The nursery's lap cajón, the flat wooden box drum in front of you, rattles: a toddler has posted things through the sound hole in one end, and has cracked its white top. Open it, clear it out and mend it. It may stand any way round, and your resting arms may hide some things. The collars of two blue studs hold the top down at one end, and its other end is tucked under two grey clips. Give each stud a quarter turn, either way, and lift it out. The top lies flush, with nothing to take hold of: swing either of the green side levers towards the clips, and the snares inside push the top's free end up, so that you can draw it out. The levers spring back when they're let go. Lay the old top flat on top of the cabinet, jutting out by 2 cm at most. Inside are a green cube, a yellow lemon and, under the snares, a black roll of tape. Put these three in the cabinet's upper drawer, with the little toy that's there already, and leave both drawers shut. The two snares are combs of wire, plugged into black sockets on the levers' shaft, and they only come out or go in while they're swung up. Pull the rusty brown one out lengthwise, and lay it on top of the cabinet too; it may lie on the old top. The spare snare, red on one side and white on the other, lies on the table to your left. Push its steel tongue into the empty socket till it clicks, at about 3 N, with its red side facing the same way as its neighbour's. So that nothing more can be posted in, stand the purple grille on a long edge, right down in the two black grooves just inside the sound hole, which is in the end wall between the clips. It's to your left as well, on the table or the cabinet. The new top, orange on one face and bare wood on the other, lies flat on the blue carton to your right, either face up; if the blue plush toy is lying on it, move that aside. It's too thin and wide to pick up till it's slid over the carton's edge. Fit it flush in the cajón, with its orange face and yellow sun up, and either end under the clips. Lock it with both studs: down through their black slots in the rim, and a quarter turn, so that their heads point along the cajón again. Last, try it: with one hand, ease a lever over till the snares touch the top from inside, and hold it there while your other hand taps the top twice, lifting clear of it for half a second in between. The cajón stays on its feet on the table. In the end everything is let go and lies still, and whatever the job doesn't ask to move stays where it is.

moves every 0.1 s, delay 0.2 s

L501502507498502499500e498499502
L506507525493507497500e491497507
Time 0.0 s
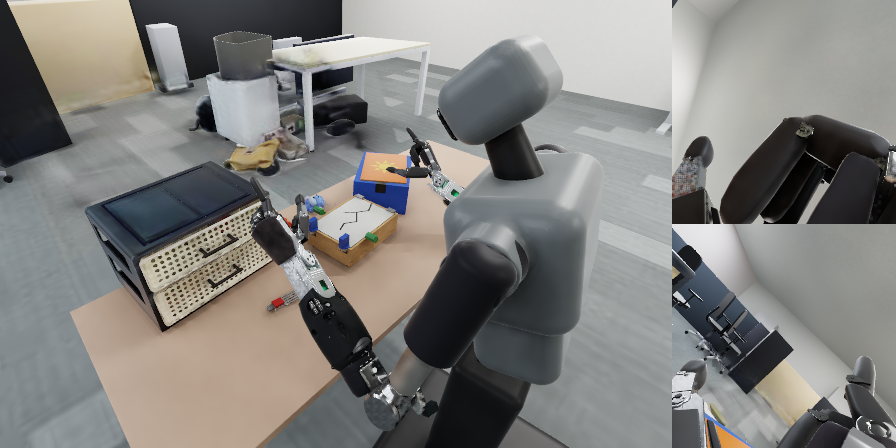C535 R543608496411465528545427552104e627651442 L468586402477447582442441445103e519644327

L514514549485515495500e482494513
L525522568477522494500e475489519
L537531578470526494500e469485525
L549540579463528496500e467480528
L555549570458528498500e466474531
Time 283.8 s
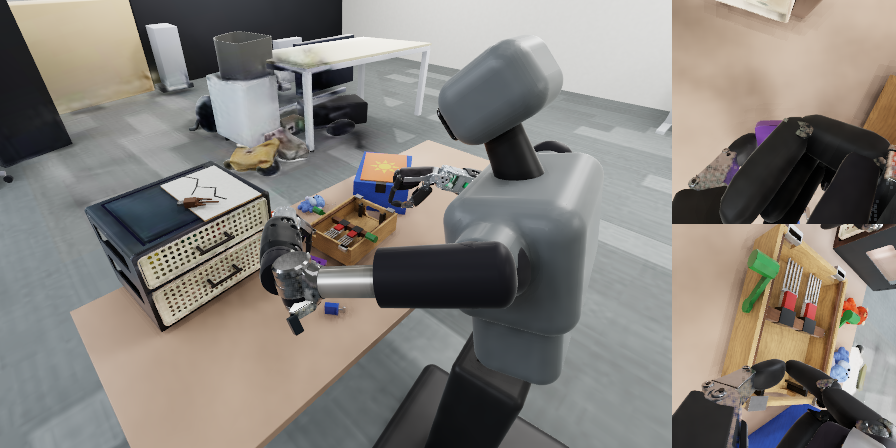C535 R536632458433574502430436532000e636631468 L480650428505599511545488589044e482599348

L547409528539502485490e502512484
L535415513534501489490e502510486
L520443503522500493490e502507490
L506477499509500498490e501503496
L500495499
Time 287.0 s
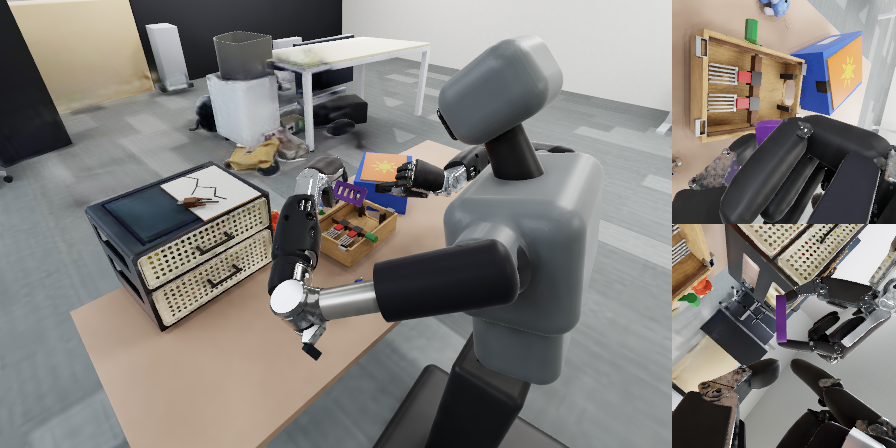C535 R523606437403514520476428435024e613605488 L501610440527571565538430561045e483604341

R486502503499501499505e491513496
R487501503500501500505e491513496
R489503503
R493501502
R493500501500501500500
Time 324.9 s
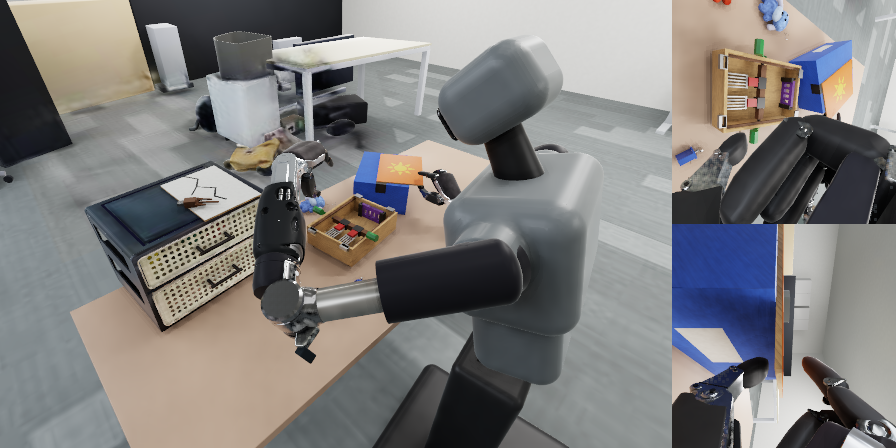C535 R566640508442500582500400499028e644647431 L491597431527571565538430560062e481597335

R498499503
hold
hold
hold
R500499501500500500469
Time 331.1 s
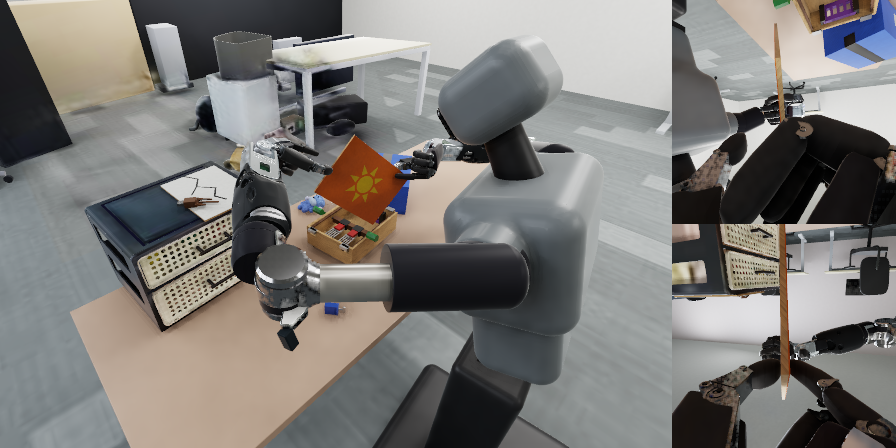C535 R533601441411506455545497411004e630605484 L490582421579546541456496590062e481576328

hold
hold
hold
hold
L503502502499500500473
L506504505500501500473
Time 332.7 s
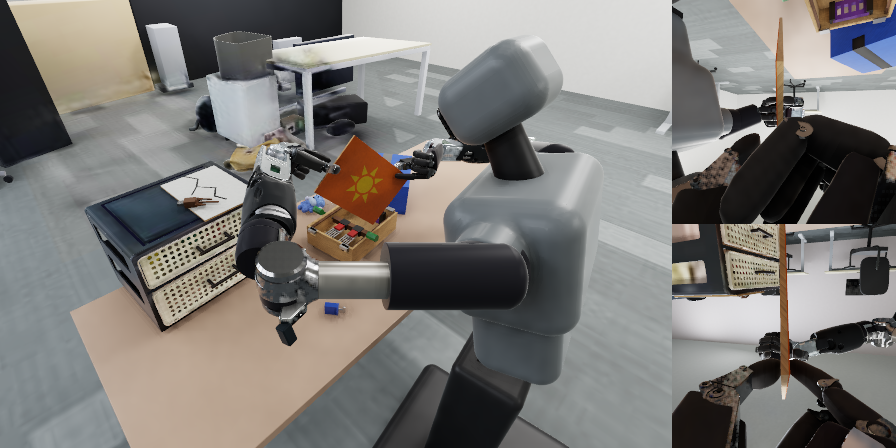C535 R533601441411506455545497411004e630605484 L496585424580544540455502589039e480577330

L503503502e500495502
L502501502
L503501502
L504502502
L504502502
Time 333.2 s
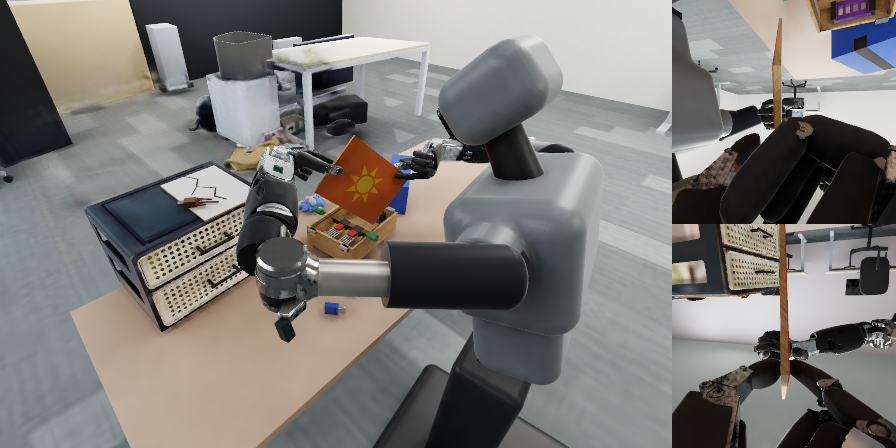C535 R533601441411506455545497411004e630605484 L497586425581544539455502590039e480576331

L503502502
L503502502
L504502503
L503502502
L502501501
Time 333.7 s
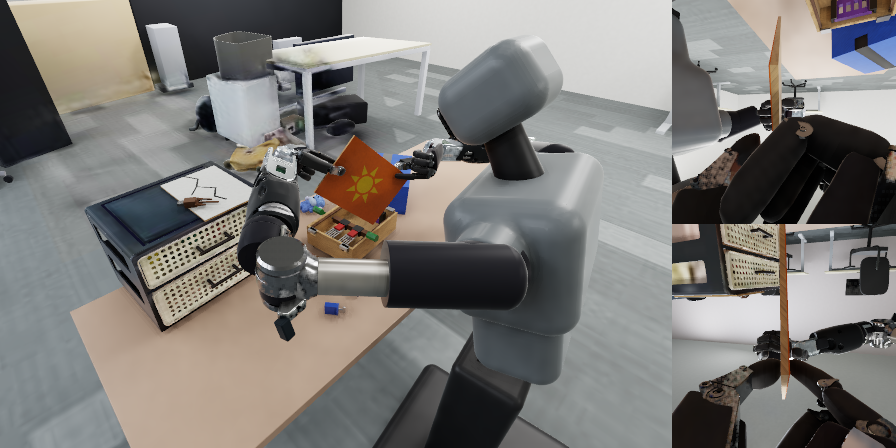C535 R533601441411506455545497411004e630605484 L499587426581544539456502590039e480577332

L501501500
hold
hold
L500501500500501500465
L500500500501501500465
hold
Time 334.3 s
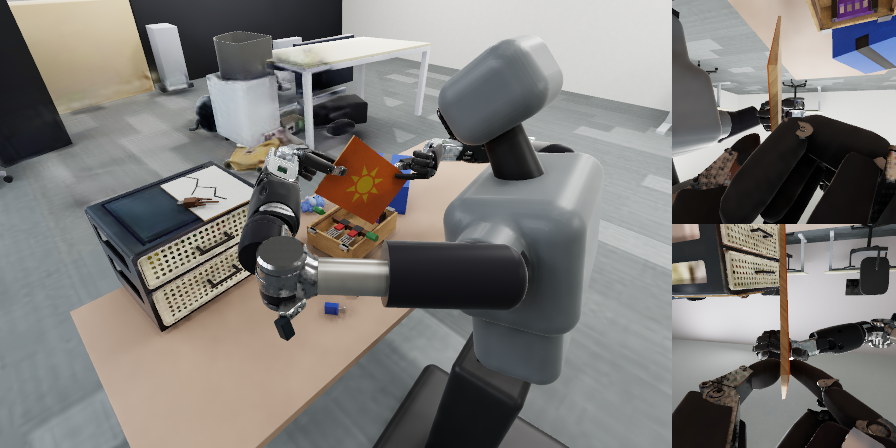C535 R533601441411506455545497411004e630605484 L499587426581544538456502590009e480577332

hold
hold
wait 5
R500499499500500500534
R500499500500500500534
R500500500500500500519
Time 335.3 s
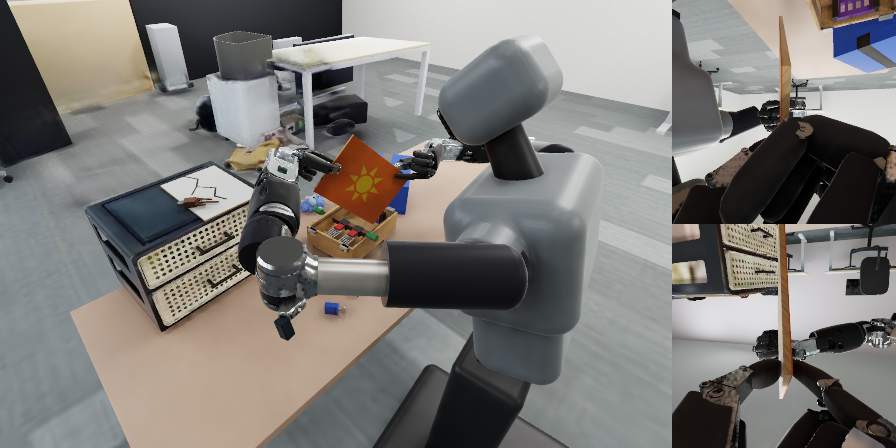C535 R533601441411506455545497411010e630605485 L499587427581544539457501590004e480577332

R499500500500500500506
R499500500500500500505
hold
hold
R505499504
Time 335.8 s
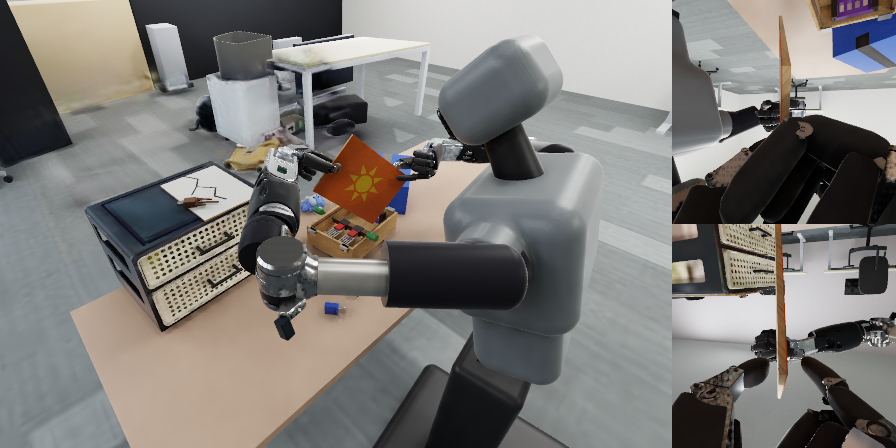C535 R533600441411506455545497411026e631604484 L499587427581544539456501590004e480577332

R510498506
R513497506
R512497506
R511498506
R510498505e513479498
R508498503e509481498
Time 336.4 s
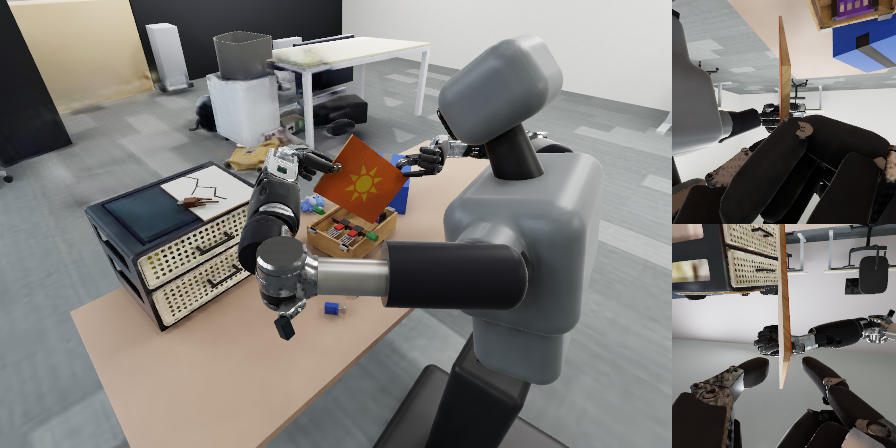C535 R538599445411506455545497411027e636599484 L499587427581544539456501590004e480577332

R500482502
R492464501
R493474501
R498492500
hold
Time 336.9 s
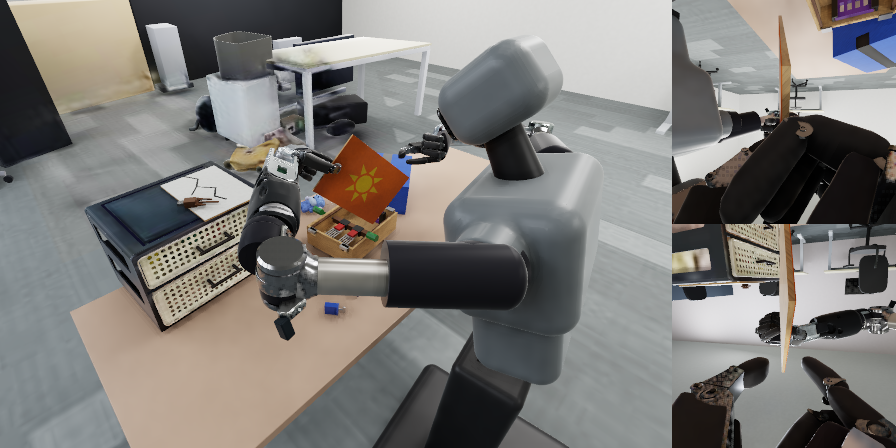C535 R538590445411506455545497411027e637594484 L499587427581544539456501590004e480577332

hold
L497504504498497497500e500502502
L490513514496490489500e499507506
L482525523492482482500e498514510
L477535525489479479500e498518512
L478537520489480481500e499517511
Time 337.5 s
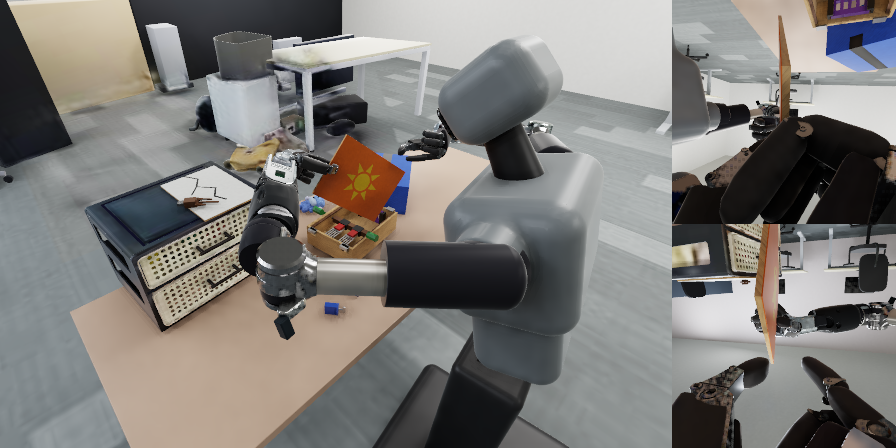C535 R538590445411506455545497411027e637594484 L496590431581537546448510585004e480579334

L485528512491487488500e500511507
L494512505496495496500e500505503
L498502502
hold
hold
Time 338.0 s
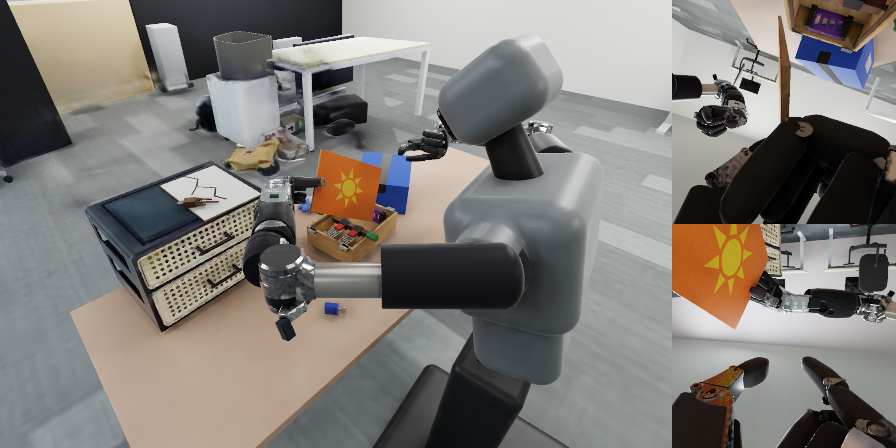C535 R538590446411506455545497411027e637594484 L489603438576526560435533568004e480585337

hold
L499501501500499499500e500501500
L499502503499496496500e500504500
L498504505499493491500e500507500
L498506507499491487500e500510501
L496510509497488484500e501513501
L495514509495485481500e501516501
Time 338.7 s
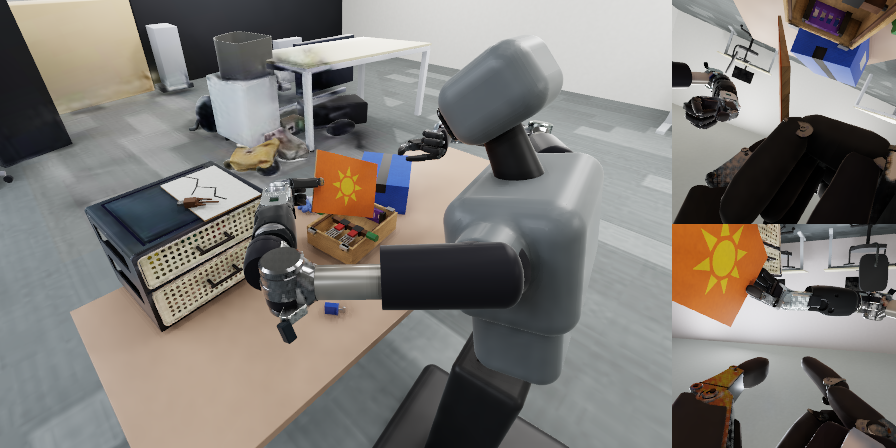C535 R538590446411506455545497411027e637594484 L488604440573520566433540562004e480587338

L495519508493484479500e502518500
L495523506490485477500e503520500
L496527504488485476500e504521499
L499531502487486476500e504521498
L502534499485488476500e505520498
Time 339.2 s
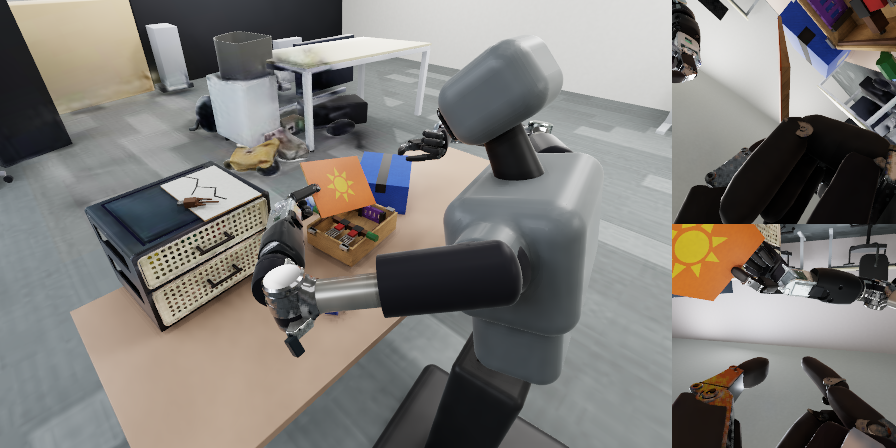C535 R538590446411506455545497411027e637594484 L484614444553505585442575532004e481597337

L505535496484489476500e506520497
L508533494485492478500e506519497
L510530494486494480500e506517497
L511525493487496482500e505514498
L512520493489498485500e505512498
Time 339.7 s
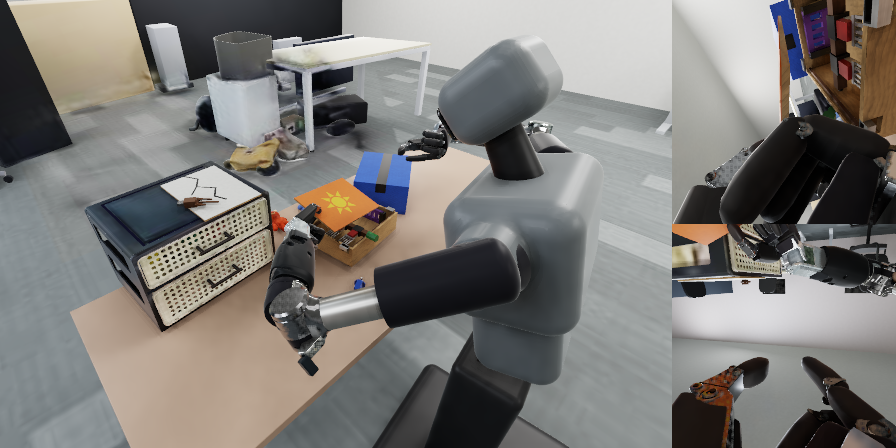C535 R538590446411506455545497411027e637594484 L486630442540510591472596502004e483605336

L509515495492499489500e504509498
L506508497496499493500e502505499
L503502499e501502499
hold
hold
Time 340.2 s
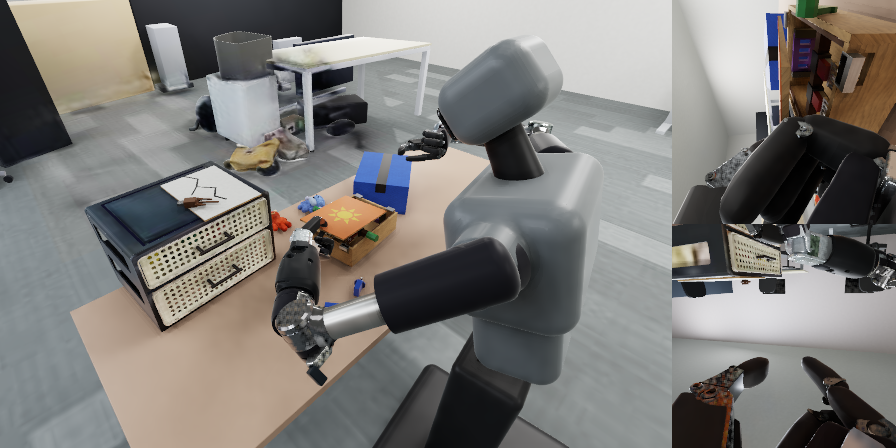C535 R538590446411506455545497411027e637594484 L490639440540516590492599486004e485610335

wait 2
L500502500
L500503499500501501500
L500504498
L501504498e505511497
L500504498501500500500e506513497
L501503498
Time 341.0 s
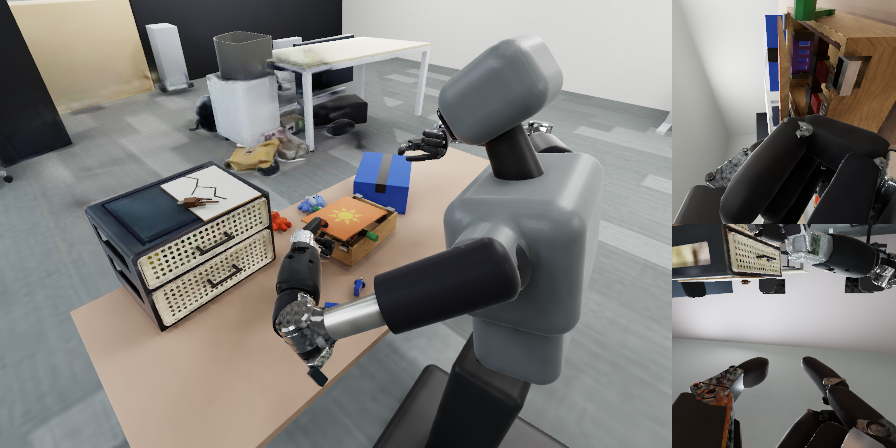C535 R538590446411506455545497411027e637594484 L491639440540516590491599486004e486611335

L501504498
L501503499
L501503499
L501504499501501501500
L501505499e505509499
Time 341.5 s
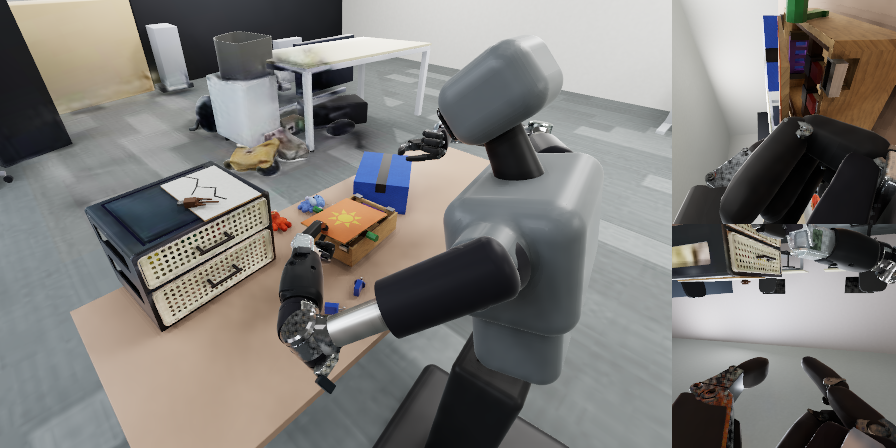C535 R538590446411506455545497411027e637594484 L491641439540515591492599488004e487615334

L500505499e505509499
L499504499
L499503499
L500503500
L500503500
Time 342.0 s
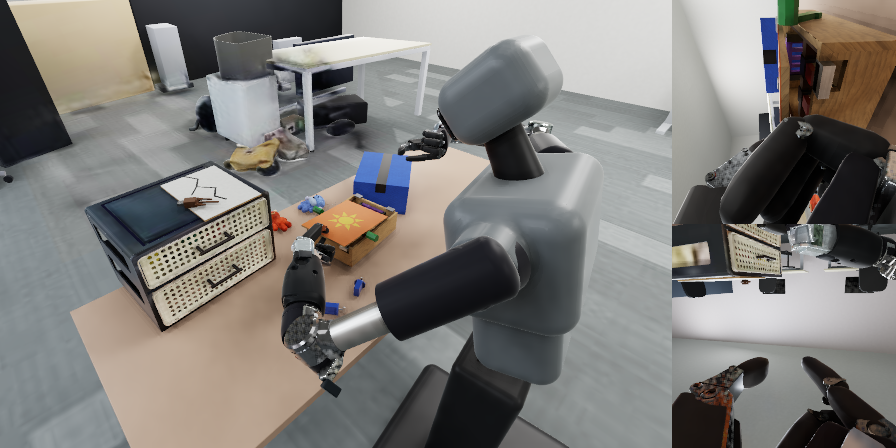C535 R538590446411506455545497411027e637594484 L491643438540514590491599488004e489617334

L500504500
L500504499
L501505499e504507500
L500504499e504507500
L500504500500501499500
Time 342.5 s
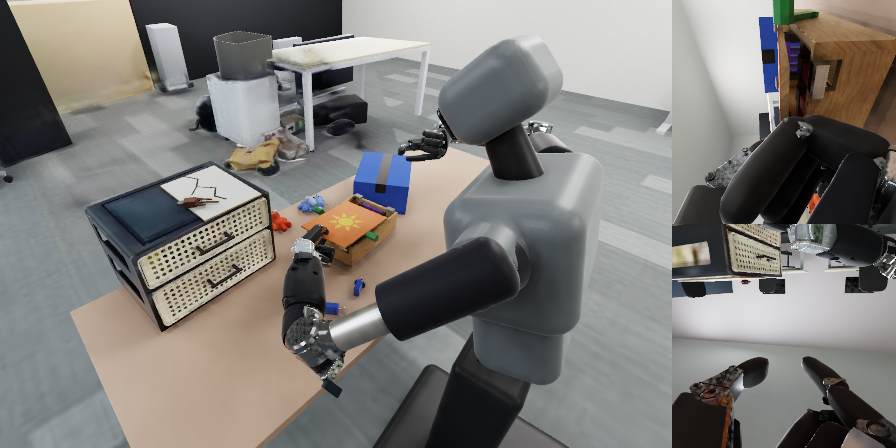C535 R538590446411506455545497411027e637594484 L491644438541514590491599489004e489618334

L499503500
L500503500
L500503499501500500500
L499503499501499500500
L499503500
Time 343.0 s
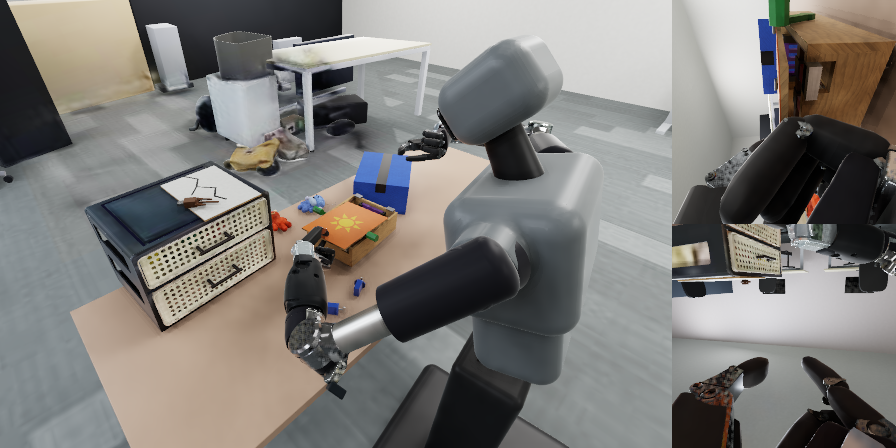C535 R538590446411506455545497411027e637594484 L491645438541513590492599490004e490620334

L499502500500498500500
L500502499
L501502499500500499500
hold
L500502500501502499500
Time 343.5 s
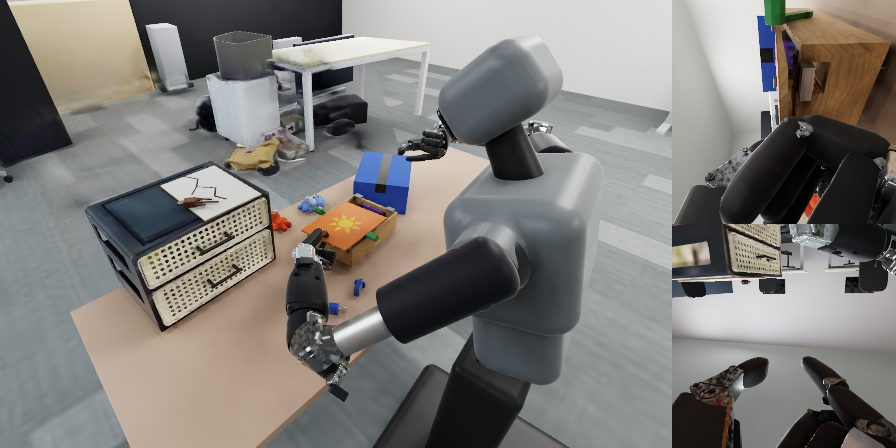C535 R538590446411506455545497411027e637594484 L491646438539512591493599490004e491621334

L500502500e504506501
L499502500e505507500
L499502500
hold
hold
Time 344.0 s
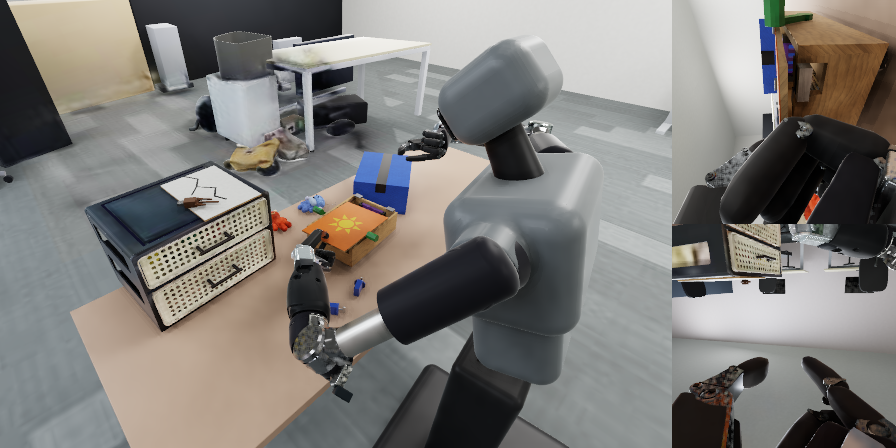C535 R538590446411506455545497411027e637594484 L491647438541511591494599491004e492622334

hold
L500500500500500500524
L500500500500500500524
L500500500500500500513
L500500500500500500505
hold
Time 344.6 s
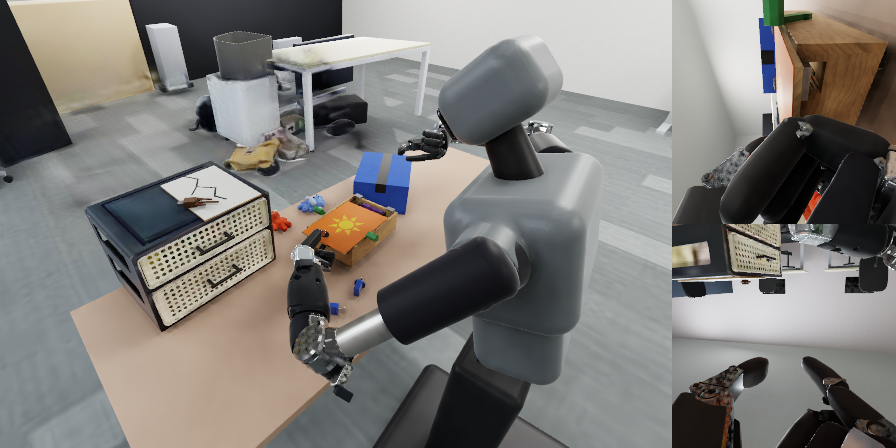C535 R538590446411506455545497411027e637594484 L491647438541511591494599491016e492622334

hold
L497500494
L495500490
L495500490
L497499491
L496499491
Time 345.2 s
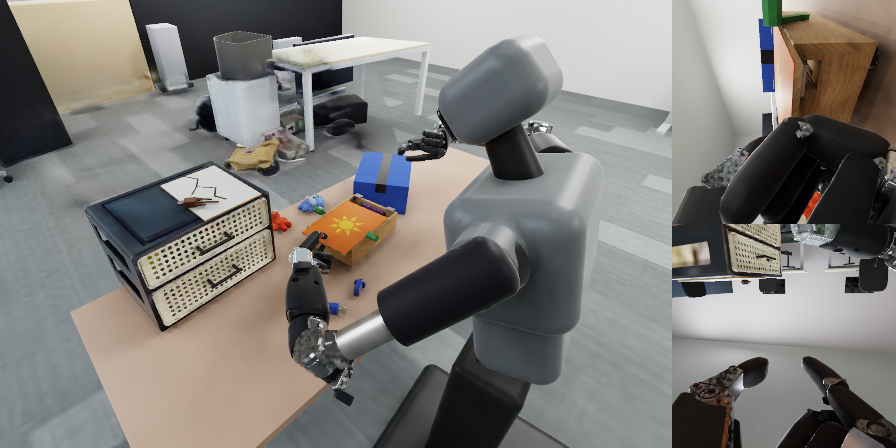C535 R538590446411506455545497411027e637594484 L490647436541511591494599491017e492622332

L496499491
L497499494
L494488488
L491477480
L493484486
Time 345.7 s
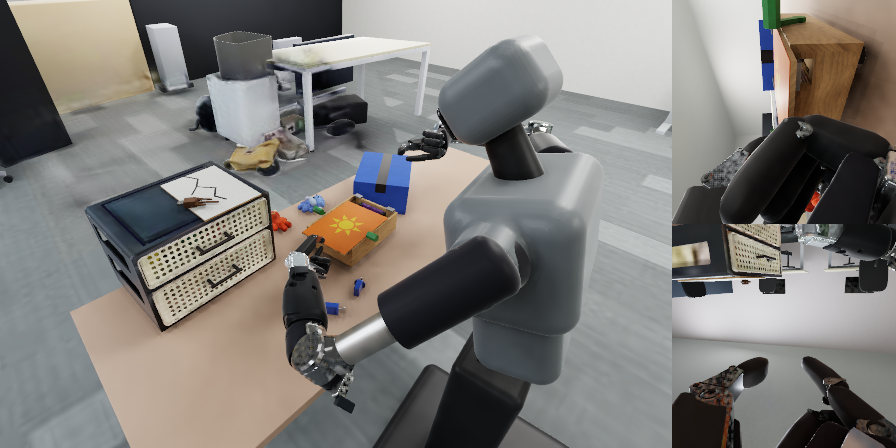C535 R538590446411506455545497411027e637594484 L488646432541511590494599491017e492620328

L499496496
hold
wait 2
R498500502499501500500e499501500
R494502505496503497500e496503501
R487505508491506493500e492505503
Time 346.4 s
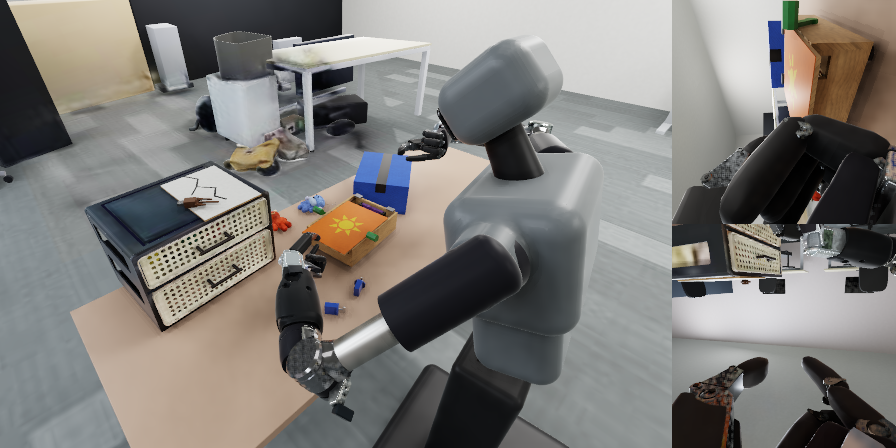C535 R537590446411506455545497411027e636595485 L486641427541511591494599491017e490617324

R481510510487509490500e487507504
R477515512485511486500e483508505
R474522511484511482500e479509506
R471529508484510478500e473508506
R471536504486510474500e469507506
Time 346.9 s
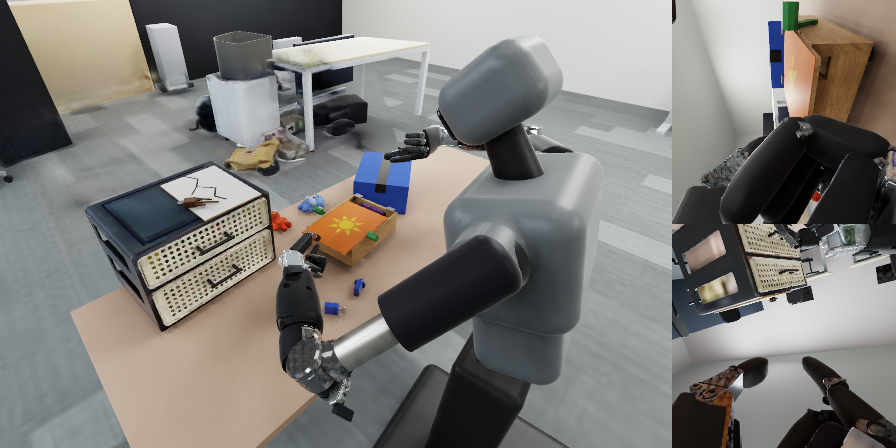C535 R527597452407518469524466409027e628598486 L486641427541511591494599491017e490617324

R473541499489508471500e466504505
R477546494491506468500e463501504
R482548491496504466500e461497503
R488547489500502466500e460494501
R494543489503500467500e460490499
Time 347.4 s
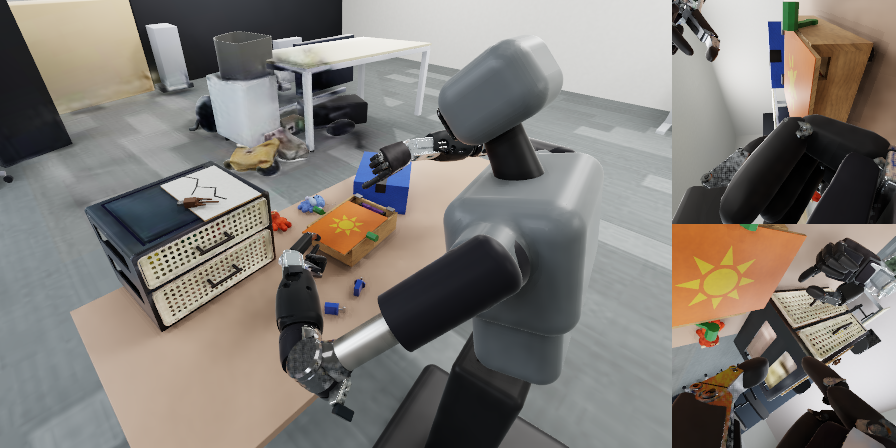C535 R515621451426563475483447417027e611599488 L486641427541511591494599491017e490617324

R499538492507499467500e461487497
R502531496510498470500e463485495
R503523499511497474500e467484493
R504517503512498477500e471484492
R504511505511498481500e476484492
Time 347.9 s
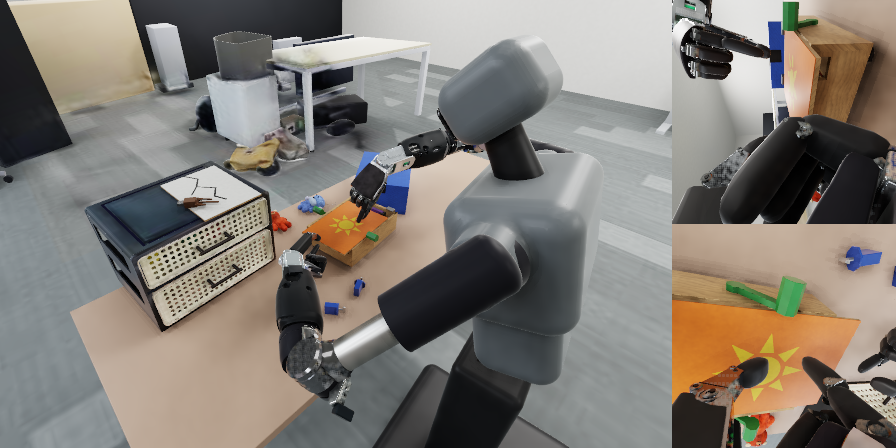C535 R515640448475596485460476412027e592594487 L486641427541511591494599491017e490617324

R504506506509498485500e481486493
R502503506508499490500e486489494
R501501504505499494500e492494496
Re497498499
hold
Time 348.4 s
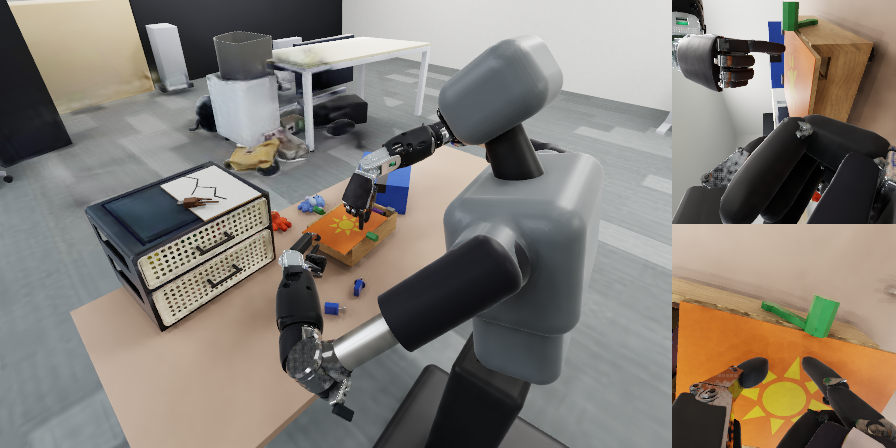C535 R517644450499600499459499409028e583588484 L486641427541511591494599491017e490617324

hold
hold
hold
R500499500500500500469
R500499500500500500469
R500500500500500500493
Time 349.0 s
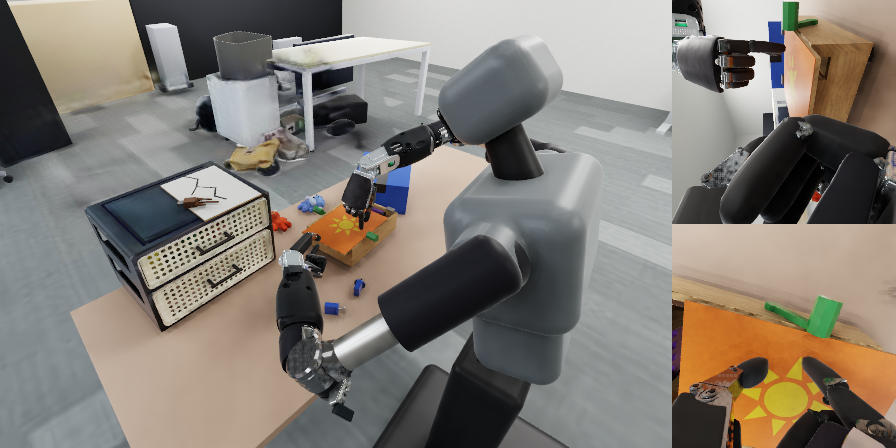C535 R517644450500600500459500409019e582588484 L486641427541511591494599491017e490617324

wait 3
R500502500
R500504500
R500505500
R500505500
R500503499
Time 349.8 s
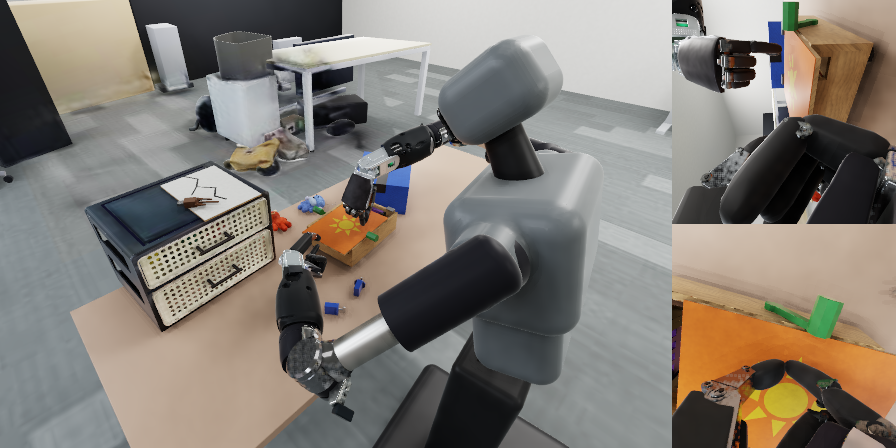C535 R517644450500600501459500409000e582588484 L486641427541511591494599491017e490617324

R500504499
R500505500
R500505500
R500505500
R500505500
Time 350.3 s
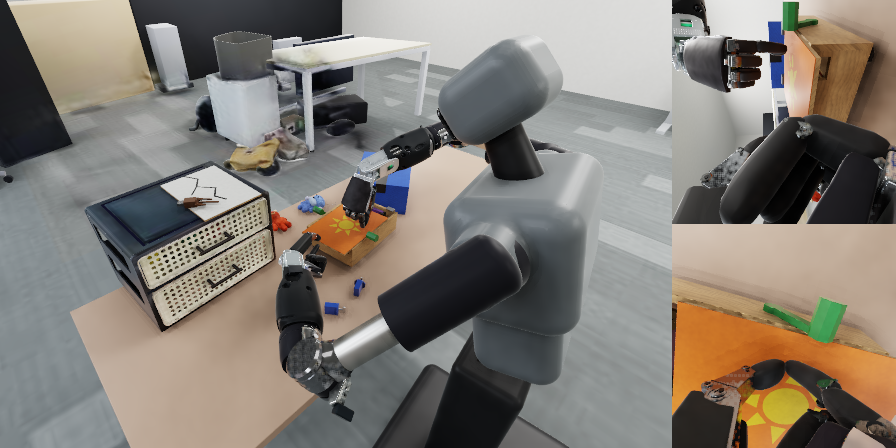C535 R517647450500600500459501409000e582589483 L486641427541511591494599491017e490617324

R500504500
R500504500
R500504500e498497499
R500503500e498496499
R500500500
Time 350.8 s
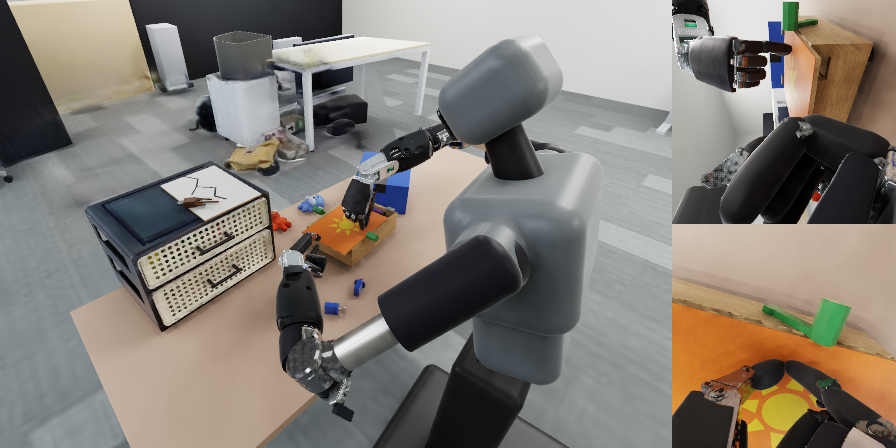C535 R516648450500600500460500409000e582589483 L486641427541511591494599491017e490617324

hold
hold
hold
hold
R500501500
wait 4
R499501501
R498502502
R498502502
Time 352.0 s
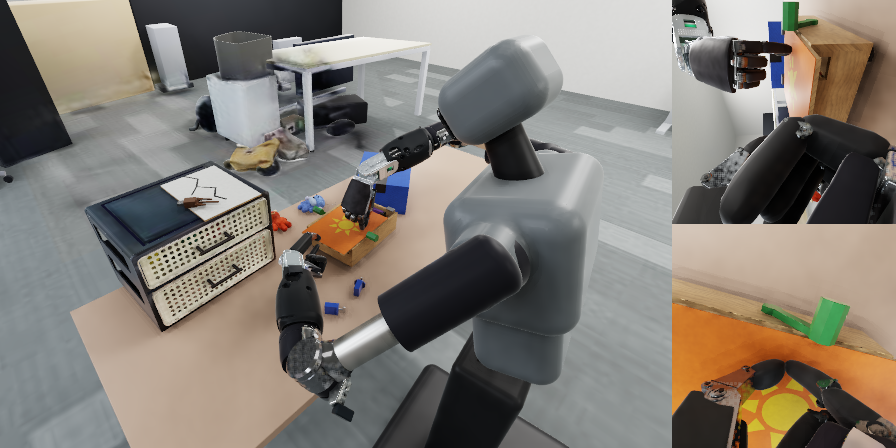C535 R516648450500600500459500409000e581588483 L486641427541511591494599491017e490617324

R498502503
R497502503
R497502504
R498502503
R498501502
